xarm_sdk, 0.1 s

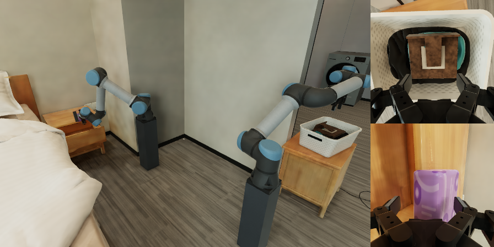R 424 -1068 503, -7 -85 -53, -5 -53 85, 85. L -835 666 768, 0 -1 -100, -98 22 -1, 72. Camera 977 1015 1338, -61 -67 -42, -74 67 0
right.set_servo_cartesian([424.1, -1068.0, 503.2, 121.9, -0.4, -5.3])
right.set_gripper_position(847)
left.set_servo_cartesian([-835.2, 665.9, 768.3, -179.7, -0.3, -102.5])
left.set_gripper_position(721)

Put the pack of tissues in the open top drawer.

right.set_servo_cartesian([408.0, -1089.7, 493.6, 112.1, 0.0, -6.8])
right.set_gripper_position(848)
left.set_servo_cartesian([-835.2, 665.8, 768.5, -179.7, -0.3, -102.4])
left.set_gripper_position(722)
